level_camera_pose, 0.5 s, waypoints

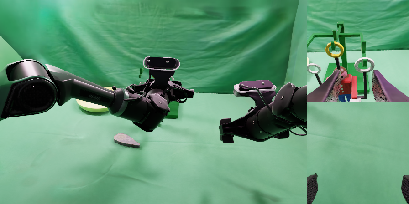R 219 382 559, -8 72 69, 99 0 12, 99. L 35 336 738, 14 19 97, 99 3 -15, 39. Camera 511, 0 47 88, 100 0 0
R555596390492572569599500512099 L509584434514519597599503485039

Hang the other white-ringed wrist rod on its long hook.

R555596390491572569599500512100 L495586436514526596599502486040
